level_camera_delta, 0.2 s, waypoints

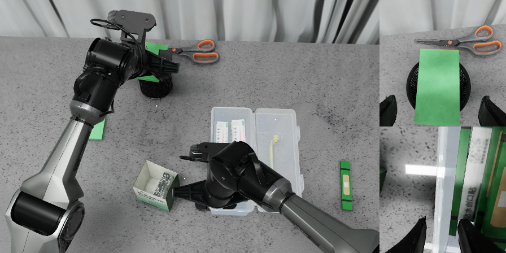R 22 829 236, -16 99 0, 99 16 4, 28. L -112 695 515, 12 75 65, 98 0 -19, 75. Camera 859, -2 89 45, 100 2 0

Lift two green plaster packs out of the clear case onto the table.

R499501498500499500501 L500500500500500500499
